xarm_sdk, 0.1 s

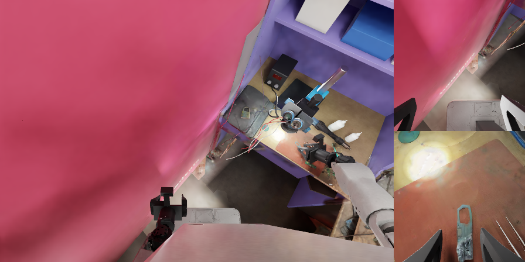R 474 -493 23, 60 39 -70, 42 -90 -13, 39. L 214 162 161, 65 0 -76, 0 -100 0, 89. Base. Camera 162 60 992, 38 0 -92, 1 -100 0
right.set_servo_cartesian([473.7, -492.8, 23.1, -169.3, -44.5, 17.7])
right.set_gripper_position(371)
left.set_servo_cartesian([213.6, 162.4, 160.5, -179.9, -40.3, -0.3])
left.set_gripper_position(841)
base.move(0.0, 0.0, 0.0)

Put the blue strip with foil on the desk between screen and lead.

right.set_servo_cartesian([474.5, -497.6, 21.4, -169.7, -44.1, 17.8])
right.set_gripper_position(386)
left.set_servo_cartesian([213.6, 162.5, 160.5, -180.0, -40.3, -0.3])
